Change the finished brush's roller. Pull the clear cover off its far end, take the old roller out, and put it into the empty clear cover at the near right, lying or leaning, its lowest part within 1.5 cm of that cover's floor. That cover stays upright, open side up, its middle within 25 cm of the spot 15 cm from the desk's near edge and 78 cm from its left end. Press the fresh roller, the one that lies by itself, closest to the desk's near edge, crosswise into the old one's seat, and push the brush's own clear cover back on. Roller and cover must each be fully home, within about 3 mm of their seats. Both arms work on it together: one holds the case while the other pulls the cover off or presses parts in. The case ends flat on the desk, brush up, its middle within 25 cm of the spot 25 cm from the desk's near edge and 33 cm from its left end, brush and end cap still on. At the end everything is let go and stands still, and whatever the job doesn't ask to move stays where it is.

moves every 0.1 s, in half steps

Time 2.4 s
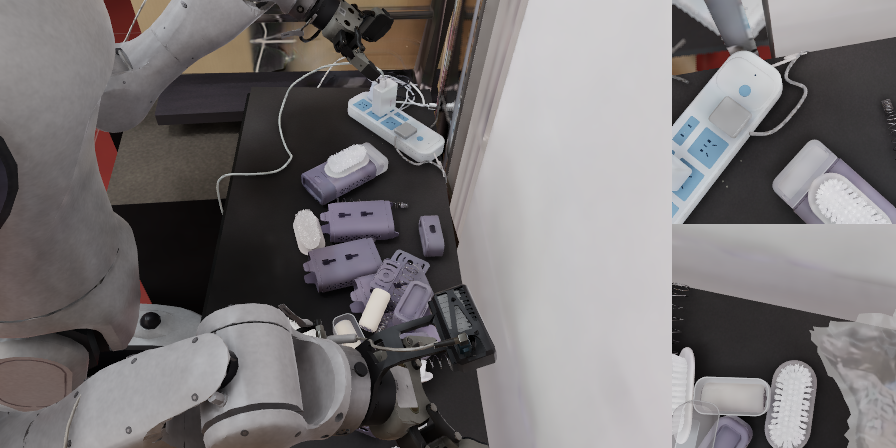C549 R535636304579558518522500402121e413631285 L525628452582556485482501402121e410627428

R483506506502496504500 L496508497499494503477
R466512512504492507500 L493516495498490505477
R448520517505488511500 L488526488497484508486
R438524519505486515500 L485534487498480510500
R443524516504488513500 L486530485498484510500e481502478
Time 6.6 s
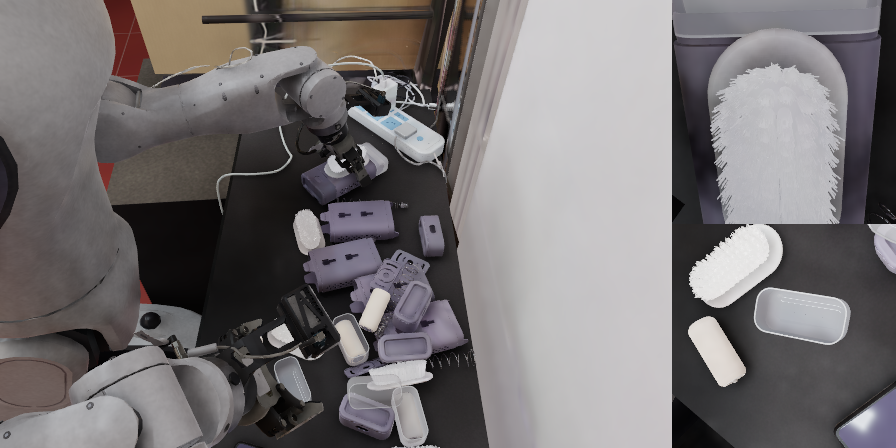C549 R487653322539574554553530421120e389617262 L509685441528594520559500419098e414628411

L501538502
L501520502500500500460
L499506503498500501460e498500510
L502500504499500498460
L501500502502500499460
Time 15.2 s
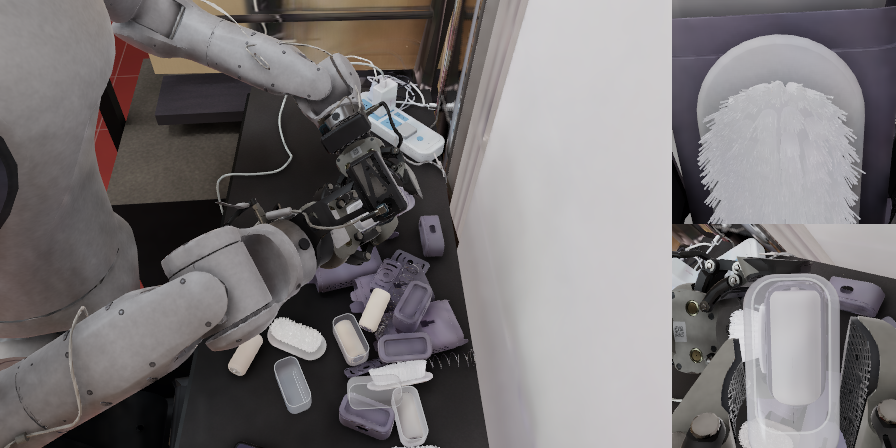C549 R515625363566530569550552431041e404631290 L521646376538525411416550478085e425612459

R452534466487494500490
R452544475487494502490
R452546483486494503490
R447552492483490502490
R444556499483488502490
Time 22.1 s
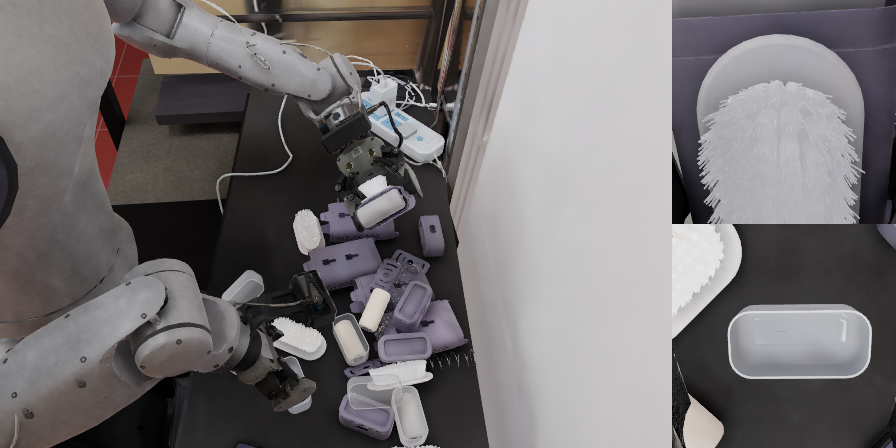C549 R487673331546587520540500408091e393625276 L521646376538524411416550478085e425612459

R505498496
hold
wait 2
R501516497497500508500
R501534497494502516500
R504538498495502513500
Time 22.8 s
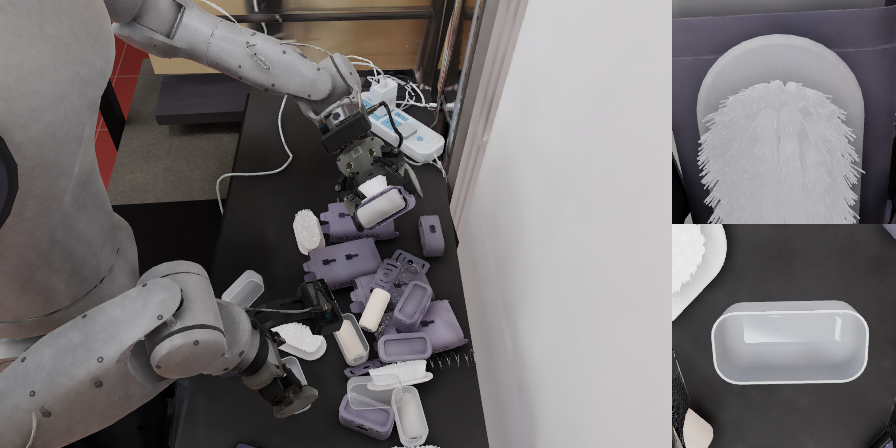C549 R488678330540590517539500408091e395626277 L521646376538524411416550478085e425612459

R504536503497500508500
R501536502
R500536504
R497522504501500502460
R497508504501500502460
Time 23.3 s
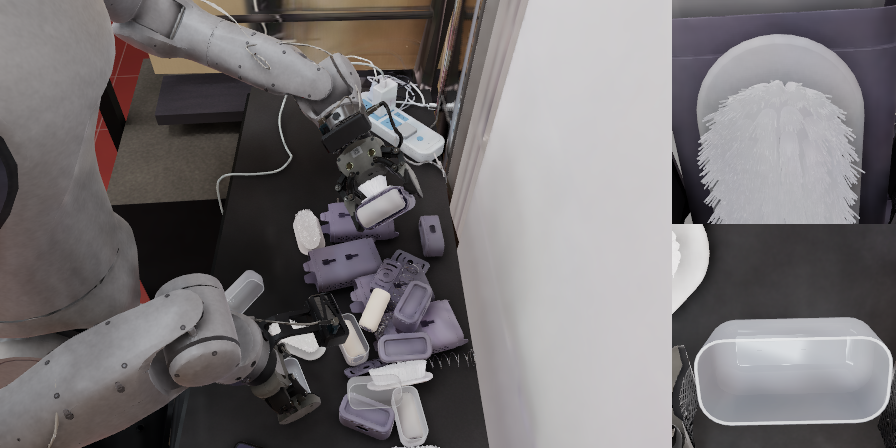C549 R488685330538591516538500408082e397627279 L521646376538524411416550478085e425612459

R499500503500500500460
R499500503500500500460
R499500503500500500460
R496496502500508500490
R497492499500518500490
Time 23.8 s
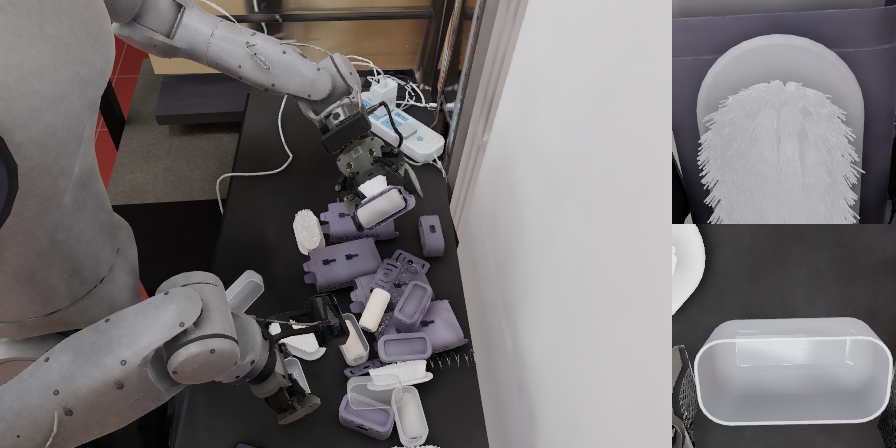C549 R488684329539591513534499406082e397627280 L521646376538524411416550478085e425612459

R494494501501526502490
R494498501500532500490
R494500501502532499490
R492500502503532501490
R493500499501534502490
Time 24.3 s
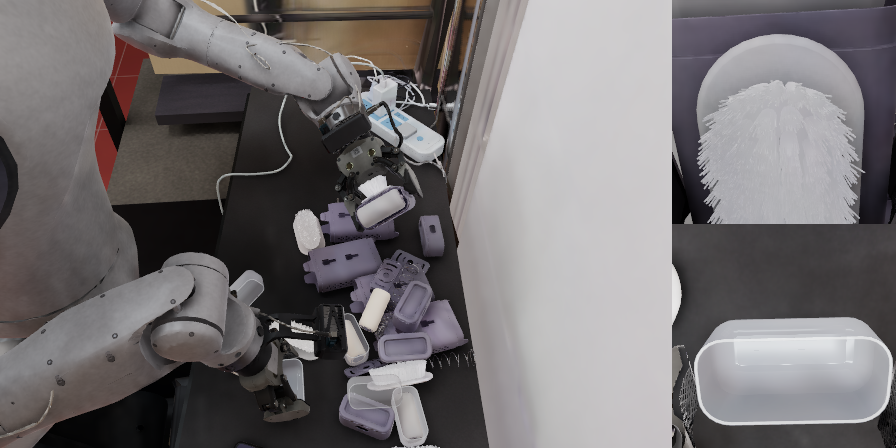C549 R488684328541591501505499400082e393627289 L521646376538524411416550478085e425612459

R492502502501534502490
R492502502503534501490
R492502502503534501490
R494500501500532500490e481490567
R494500501500530500490e481486574
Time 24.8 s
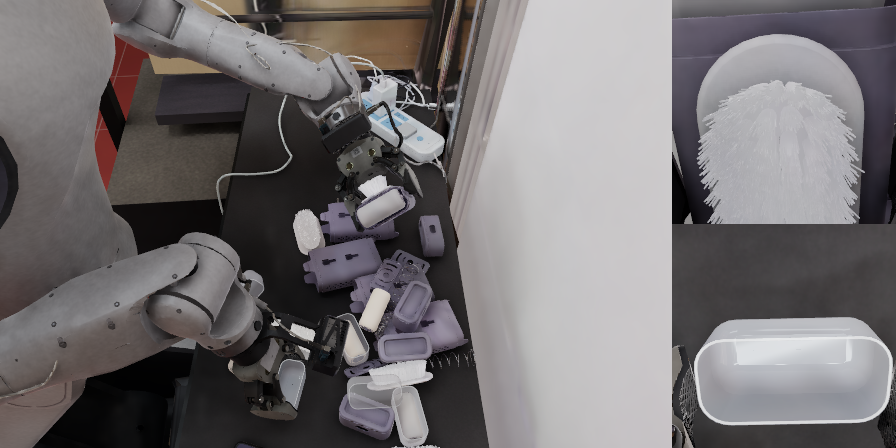C549 R487683327540591489475499403082e390626301 L521646376538524411416550478085e425612459

R492506502504526503490
R496508500503512501490e499498516 Le500500500
R498508496500508500490
R498506496498506501514
R499502498498502501510e497496512
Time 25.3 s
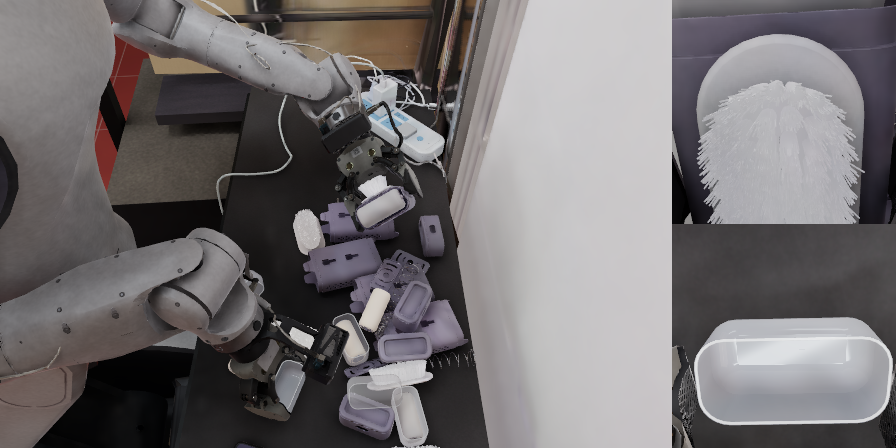C549 R486685327538591486465500406087e388625307 L521646376538524411416550478085e425612459

R500500500500502500508
hold
hold
hold
Re504504485 Le500500500
R499470498
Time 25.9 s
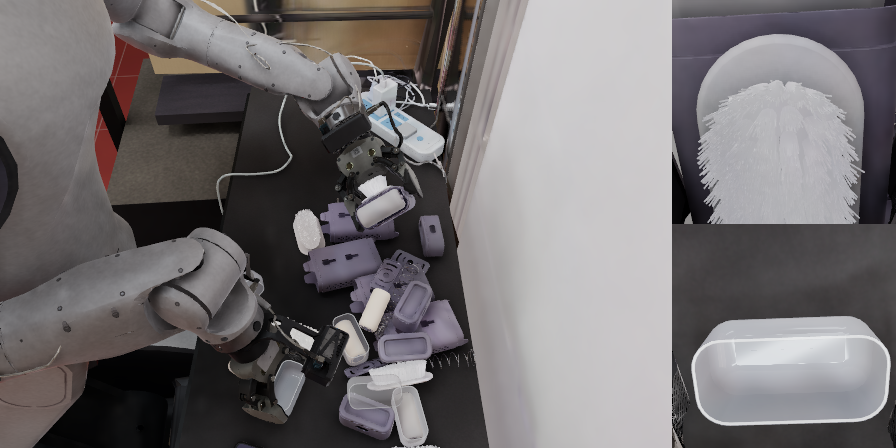C549 R485684327537592485464500407091e388625307 L521646376538524411416550478085e425612459

R503440501
R514428515509490487500
R520432528518480478500
R514446524517476476500e464486471
R516456523516476474500e465484470
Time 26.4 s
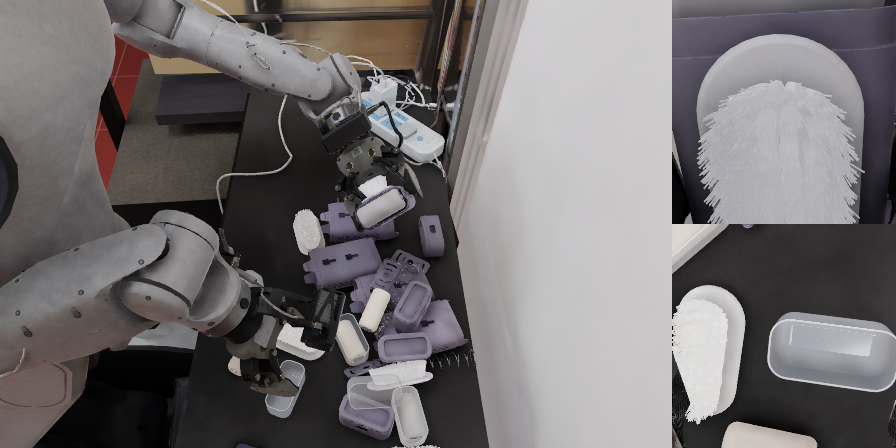C549 R489668332552585502480515403091e384623302 L521646376538524411416550478085e425612459

R514462524518478478500
R515462522516478479500
R518456523515478477500
R519454524516476479500
R521450530517474480500
